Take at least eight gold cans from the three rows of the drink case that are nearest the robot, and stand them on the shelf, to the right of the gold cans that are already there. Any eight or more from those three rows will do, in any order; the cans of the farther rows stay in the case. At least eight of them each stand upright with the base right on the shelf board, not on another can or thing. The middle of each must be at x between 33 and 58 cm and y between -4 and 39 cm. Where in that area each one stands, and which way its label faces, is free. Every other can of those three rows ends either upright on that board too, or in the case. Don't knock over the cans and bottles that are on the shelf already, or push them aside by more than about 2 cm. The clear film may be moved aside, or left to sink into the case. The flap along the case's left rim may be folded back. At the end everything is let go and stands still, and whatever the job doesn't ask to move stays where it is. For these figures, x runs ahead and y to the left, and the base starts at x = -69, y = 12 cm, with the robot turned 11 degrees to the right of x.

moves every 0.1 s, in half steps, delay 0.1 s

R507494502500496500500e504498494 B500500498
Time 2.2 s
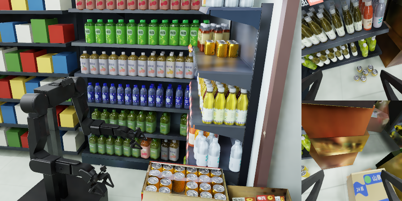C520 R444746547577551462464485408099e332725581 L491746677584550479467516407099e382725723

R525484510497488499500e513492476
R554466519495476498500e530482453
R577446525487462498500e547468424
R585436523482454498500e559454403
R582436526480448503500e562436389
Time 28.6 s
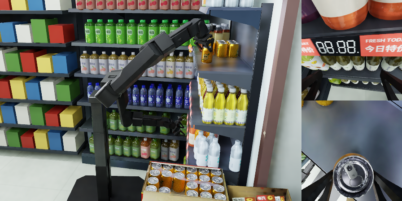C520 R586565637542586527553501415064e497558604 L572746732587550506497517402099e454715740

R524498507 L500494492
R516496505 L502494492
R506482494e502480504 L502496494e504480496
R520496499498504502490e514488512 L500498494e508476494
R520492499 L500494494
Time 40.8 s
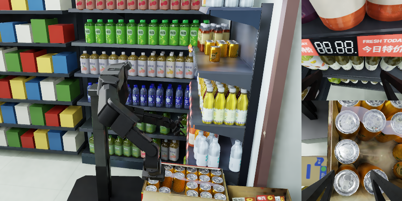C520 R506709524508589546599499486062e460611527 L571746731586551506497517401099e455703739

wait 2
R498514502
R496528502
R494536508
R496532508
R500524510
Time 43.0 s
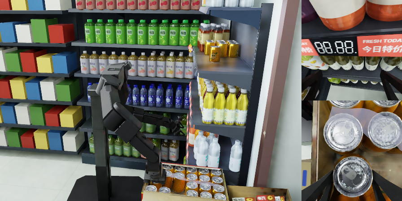C520 R508722535507589544599499485063e465617528 L571746731586551506497517401099e455703739

R504498514504498500460
R510496498
R513494480
R517492457
R516490443496504498490
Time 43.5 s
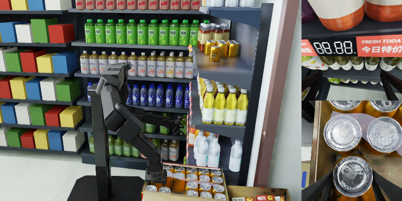C520 R510722535506587549599500488063e466617529 L572746731586551506497517401099e456703738

R508468450492512498490
R505444462492518498490
R495406480498530494490
R479384485500538494490
R470374489502538492490
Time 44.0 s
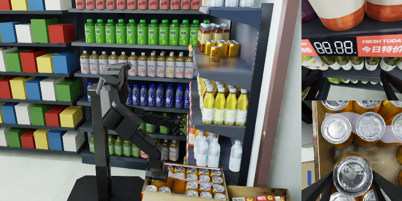C520 R509710531511589544596502471063e458612527 L571746731586551506497517401099e455703739

R470380489500538492490
R450396494500536492490
R428412498500536492490
R442448500500522496490
R474474495500506494490
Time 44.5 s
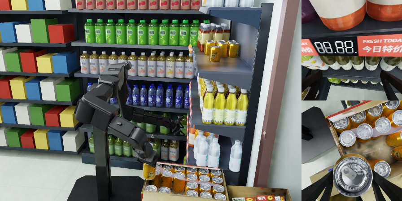C520 R495690531524589539583502445063e432605526 L572746731586551506497517401099e455703739

R508486496
R510486498
R510486496
R510486496
R506490496
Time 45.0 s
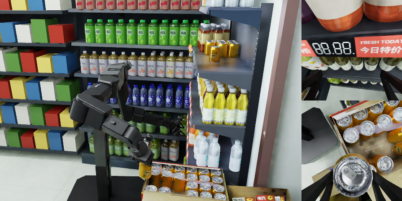C520 R496689531525589538584500445063e427604526 L572746730586551506497517401099e456703738

R502494496
R500496498
R500496496
R498496496
R500496496
R500498498
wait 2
R521464523504508500490
R546428550506516498490
R560406570508514490490
